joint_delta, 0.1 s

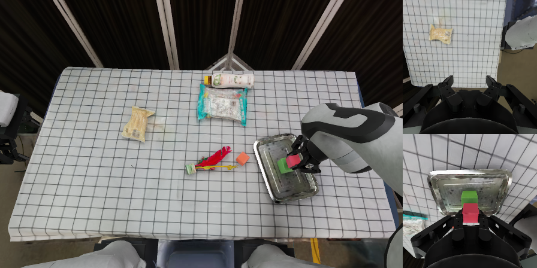R joints -7 -2 -15 -155 23 139 -9, 342 -341 91, -8 33 -94, -97 -22 0, 31. L joints 10 -34 17 -148 11 114 65, 319 430 303, -1 -1 -100, -100 0 1, 85. Camera 124 -23 846, 38 1 -92, 2 -100 0

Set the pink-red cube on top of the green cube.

R504501497501503499492469
